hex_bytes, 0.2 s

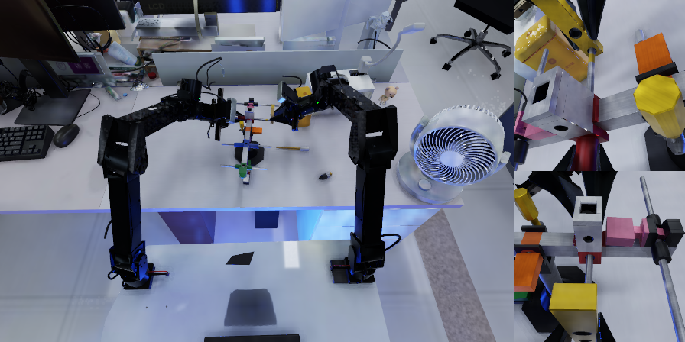R 47 692 661, -88 48 6, 8 2 100, 16. L -63 703 667, 88 44 20, -8 53 -84, 13. Camera 835, -1 84 54, 100 1 0

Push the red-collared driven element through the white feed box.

8277FC835800800800FFF800800800800800800FFF
